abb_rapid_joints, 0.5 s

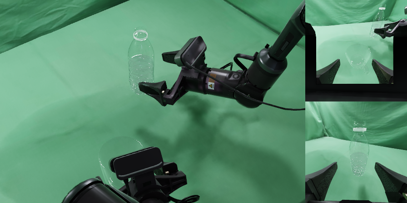R joints 25 118 -40 -1 -60 0, 424 -84 82, 86 44 -23, 46 -89 -1, 100. L joints -74 91 -16 -74 -57 21, 232 114 80, 87 -16 -47, -20 -98 -3, 100. Camera -192 350 810, 56 -38 -74, -56 -83 0
T_ROB_R: MoveAbsJ [25.5,118.4,-40.3,-1.4,-60.5,-0.1], vmax, fine, tool0;
T_ROB_R: g_MoveTo 99.8;
T_ROB_L: MoveAbsJ [-73.9,91.4,-15.8,-73.7,-57.0,21.1], vmax, fine, tool0;
T_ROB_L: g_MoveTo 99.8;

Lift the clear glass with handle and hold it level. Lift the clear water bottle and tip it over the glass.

T_ROB_R: MoveAbsJ [25.4,122.8,-48.0,-0.9,-57.2,-0.6], vmax, fine, tool0;
T_ROB_L: MoveAbsJ [-65.1,98.9,-18.0,-60.5,-56.1,12.7], vmax, fine, tool0;
